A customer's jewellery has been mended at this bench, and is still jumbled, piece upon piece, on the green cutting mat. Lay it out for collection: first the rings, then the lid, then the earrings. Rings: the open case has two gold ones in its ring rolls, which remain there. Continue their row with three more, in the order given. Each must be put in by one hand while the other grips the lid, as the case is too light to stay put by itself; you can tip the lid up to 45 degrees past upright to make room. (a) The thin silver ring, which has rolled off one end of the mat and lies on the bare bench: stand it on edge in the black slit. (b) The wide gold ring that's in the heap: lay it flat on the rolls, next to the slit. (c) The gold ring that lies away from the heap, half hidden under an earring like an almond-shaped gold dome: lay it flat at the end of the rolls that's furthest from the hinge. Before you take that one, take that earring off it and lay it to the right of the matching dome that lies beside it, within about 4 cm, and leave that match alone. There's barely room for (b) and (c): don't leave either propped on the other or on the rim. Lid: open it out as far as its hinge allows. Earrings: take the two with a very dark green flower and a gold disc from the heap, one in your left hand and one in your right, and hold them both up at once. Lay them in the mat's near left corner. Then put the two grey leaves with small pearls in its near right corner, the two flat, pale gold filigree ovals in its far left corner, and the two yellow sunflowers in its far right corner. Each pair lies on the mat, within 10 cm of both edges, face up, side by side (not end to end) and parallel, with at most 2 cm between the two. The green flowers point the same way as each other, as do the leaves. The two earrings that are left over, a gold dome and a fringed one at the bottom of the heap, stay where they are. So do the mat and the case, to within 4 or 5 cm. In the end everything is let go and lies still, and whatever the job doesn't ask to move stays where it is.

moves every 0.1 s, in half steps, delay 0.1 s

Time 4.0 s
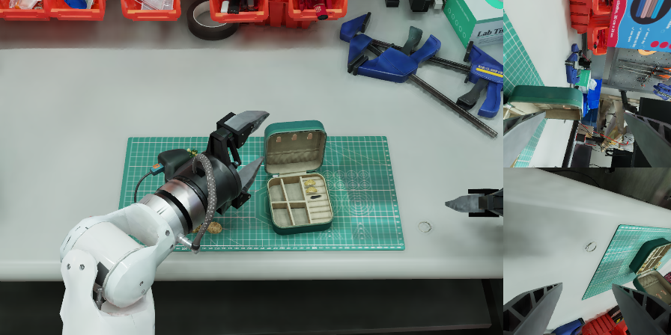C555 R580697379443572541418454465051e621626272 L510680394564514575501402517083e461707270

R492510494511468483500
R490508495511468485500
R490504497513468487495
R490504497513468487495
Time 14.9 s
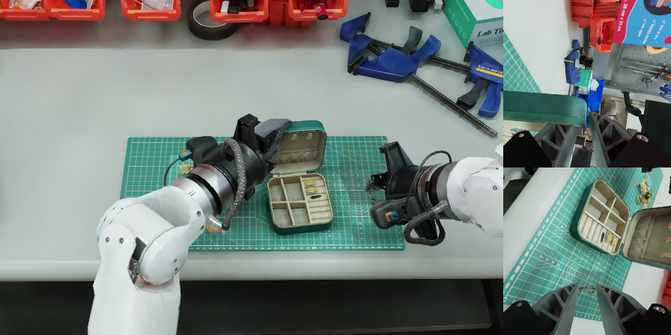C555 R548698382464580548465441573018e605599285 L519682402564514575501402517004e463705276

R482502499491530514500
R482502499493530514500e510516507
R484502501493530514500e512518505
R480502499493530516500 L500500500500500500507
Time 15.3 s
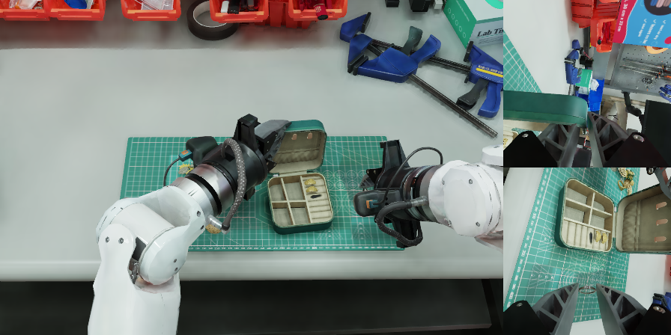C555 R545698382469580552492444582018e605601287 L519682402564514575501402517004e463705276

R484502501495530516500
R482502499495530516500
R484502499493530516500
R482502499495528516500
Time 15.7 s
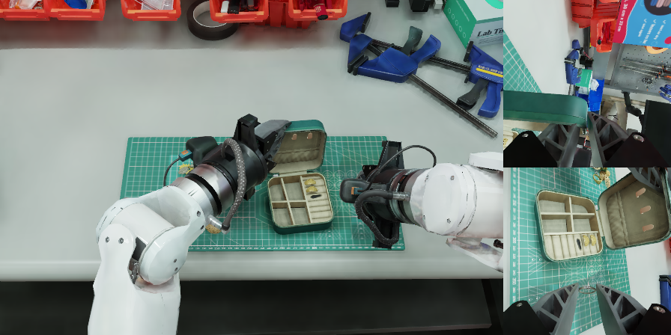C555 R542698383472578556519447583018e607604288 L519682402564514575501402517004e463705276

R484502501495530516500
R482504499495530518500
R482502501497528518500
R484504499495528518500
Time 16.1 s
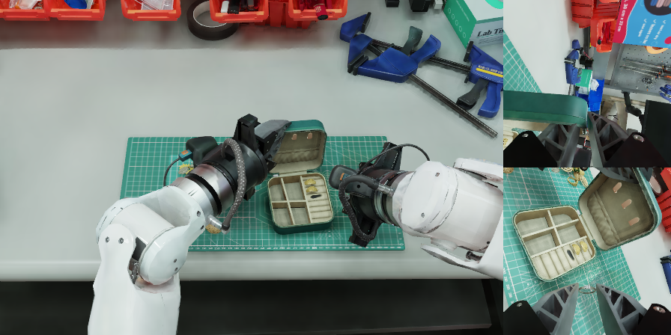C555 R539698383475577559544454577018e607607291 L519682402564514575501402517004e463705276

R484502501495530518500
R484502501497530518500
R484504499497528518500
R484506499497528518500
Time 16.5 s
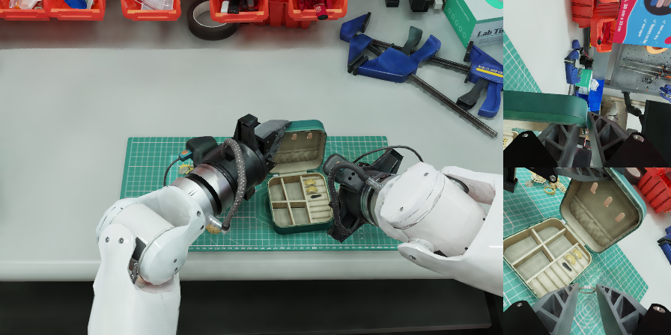C555 R537698384479575562564462567018e607610293 L519682402564514575501402517004e463705276

R484504501497528518500
R482504499497528518500
R484504499499528518500e495516518
R484506499499528518500e495518518
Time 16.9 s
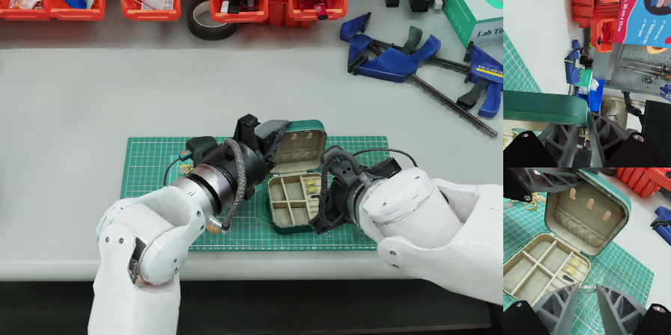C555 R534699385483573566582473551018e606612297 L519682402564514575501402517004e463705276

R484506499499528520500
R482504499499526520500
R482506499499526520500
R484506499499526520500
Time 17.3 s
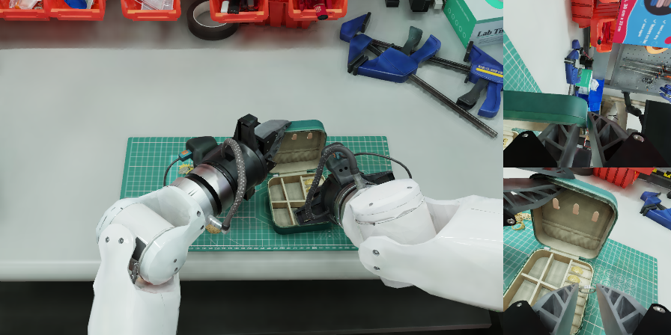C555 R532699386486571569594488531018e604615301 L519682402564514575501402517004e463705276

R484508497499526520500
R484506499501526520500
R488504497499514510500
R492504496
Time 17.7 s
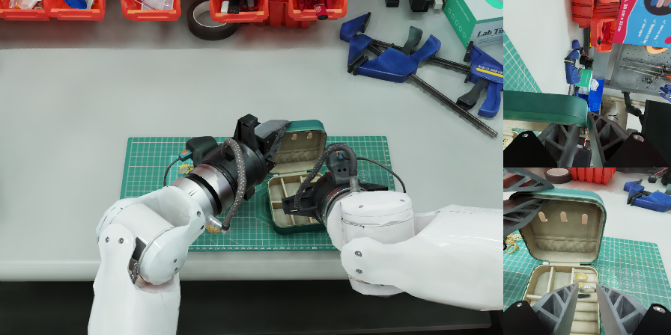C555 R529700386489569572599500515018e602617304 L519682402564514575501402517004e463705276

R496502498
hold
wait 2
R502510502
R502516504500496500500
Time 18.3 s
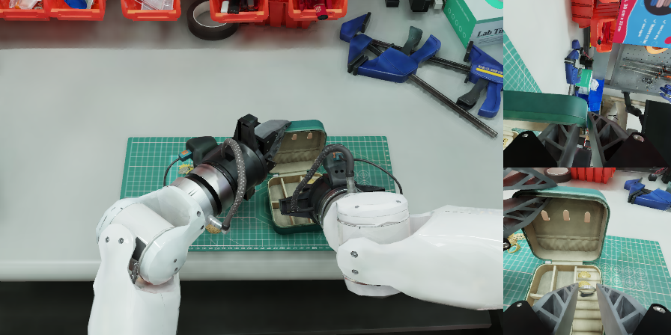C555 R529700386489569571599500515018e602617304 L519682402564514575501402517004e463705276

R502518502
R504512500
R502512500
R500514502
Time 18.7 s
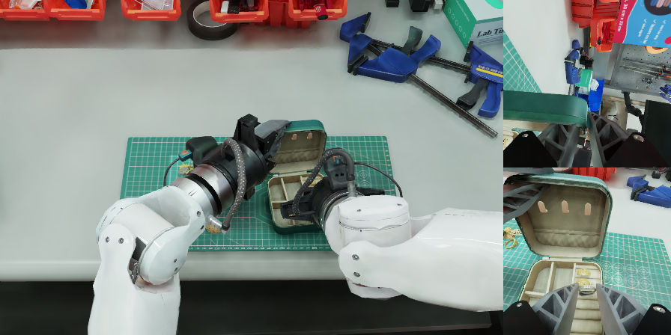C555 R529703386488569571599500516018e602618305 L519682402564514575501402517004e463705276

R500512500
R500508500
R500508500
R500506500500498500514
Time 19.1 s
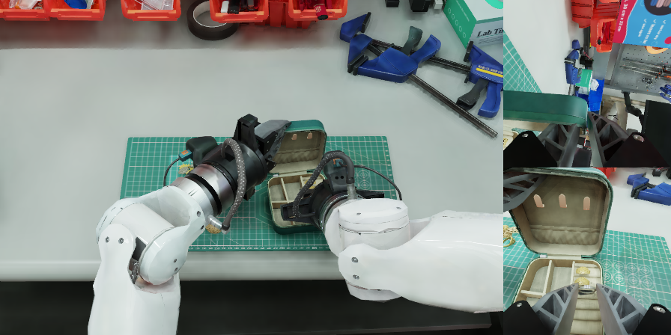C555 R529705386488569571599500517021e602619305 L519682402564514575501402517004e463705276

R500506498500498500507
hold
hold
hold
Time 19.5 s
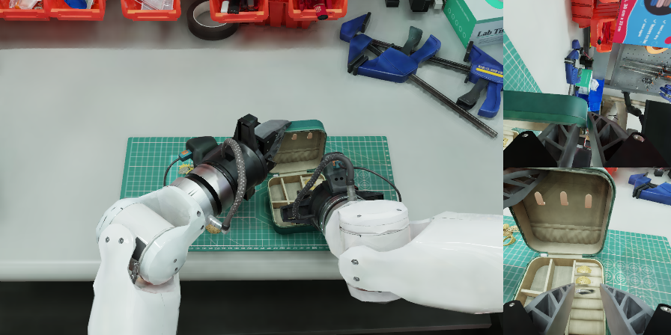C555 R529705386487569571598500517026e602619305 L519682402564514575501402517004e463705276

hold
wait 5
R500490498500498500500 L500500500500500500514
R502478494500494498500 L500500500500500500514
R500472496506480494500 L500500500500500500508
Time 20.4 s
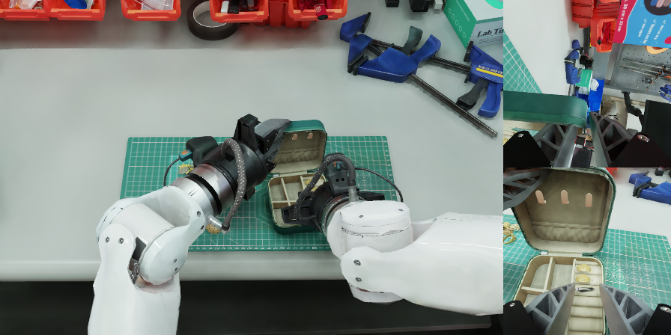C555 R529703385485569571598498522025e604619302 L519682402564514575501402517016e463706275

R498476500510470493500
R502484498513468491500 L483496481
R502480498515466491500 L468492464
R504482496513468491500 L458494458
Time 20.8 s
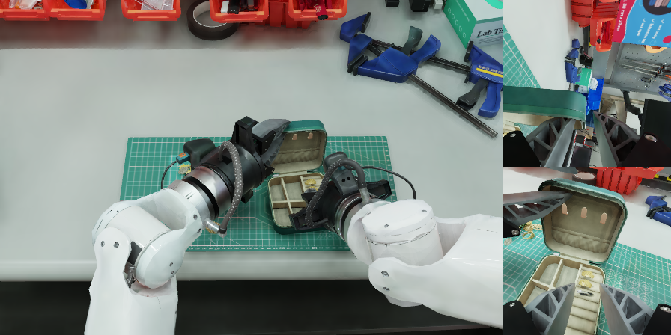C555 R529700385473564572590490543025e609619296 L516681398565514575500402518017e462706273

R506480500515470491500 L458494458
R504482504517468491500 L464500472503504510500
R504484506517468491500 L469506486507506520500
R507484510519470491500 L476506499508508529500
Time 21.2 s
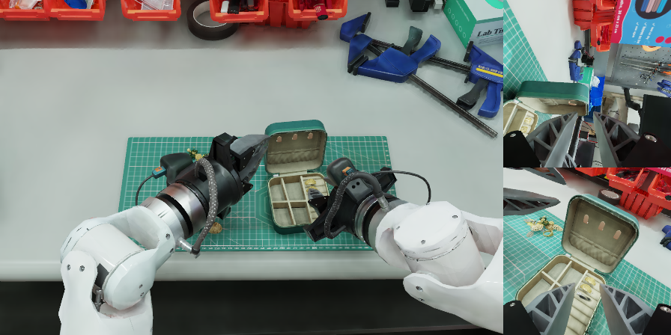C555 R529697385460558570576478562025e614621289 L509681392565517574508401515017e457707271

R507484510519472491500 L486506503510512533500
R509484513521472491500 L488508507512516535500
R507482514523472491500 L488512507510516535500
R509486517523474491500 L485512509510516533505
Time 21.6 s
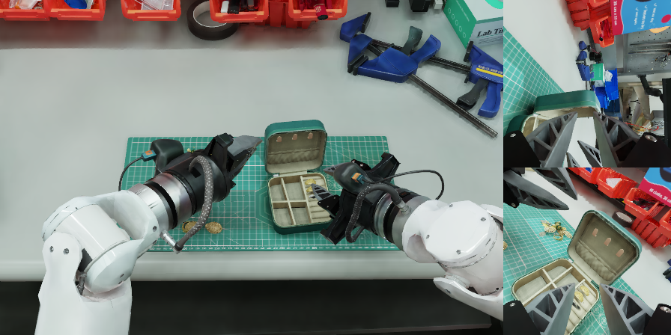C555 R529694386447551568558463572025e617624284 L506683393567528568533406505017e447705277

R507484516523474491500 L488512507512518533505
R509486517523474491500 L485514509512518533500e432470536
R509484517525474491500 L485514509510518533500e424464536
R509488515527476491500 L486518507510520533500
